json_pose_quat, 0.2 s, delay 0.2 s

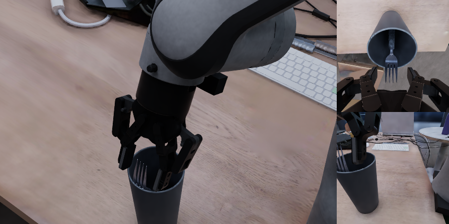R 251 150 187, -11 44 -89, -98 -18 3, 54. Camera -107 412 802, 51 -44 -74, -66 -76 0
{"arm": {"position": [0.251, 0.150, 0.187], "rotation": [0.135, -0.746, 0.624, 0.189], "gripper": 0.054}}

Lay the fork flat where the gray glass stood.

{"arm": {"position": [0.252, 0.148, 0.187], "rotation": [0.136, -0.745, 0.625, 0.187]}}
